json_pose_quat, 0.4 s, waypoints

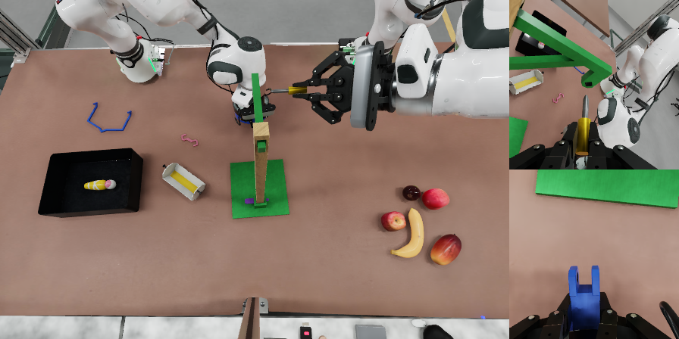R 308 16 68, 17 3 -99, 21 -98 0, 31. L 499 113 525, -38 -77 -52, -78 -4 63, 16. Camera 819 26 939, -33 -2 -94, 0 100 -2
{"right": {"position": [0.308, 0.016, 0.068], "rotation": [0.008, -0.991, -0.104, -0.085], "gripper": 0.031}, "left": {"position": [0.499, 0.113, 0.525], "rotation": [0.486, 0.718, -0.493, 0.071], "gripper": 0.016}}

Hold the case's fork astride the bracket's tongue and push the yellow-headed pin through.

{"right": {"position": [0.261, -0.008, 0.155], "rotation": [0.016, -0.971, -0.103, -0.213], "gripper": 0.000}, "left": {"gripper": 0.000}}
